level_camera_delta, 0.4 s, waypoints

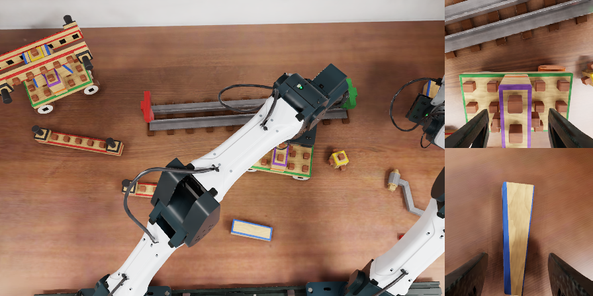R 535 873 443, 29 71 64, 91 0 -41, 58. L 135 758 318, 3 98 20, 99 0 -17, 57. Camera 898, -1 94 35, 100 1 0

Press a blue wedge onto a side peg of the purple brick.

R502502506501500500499 L500500500500500500501
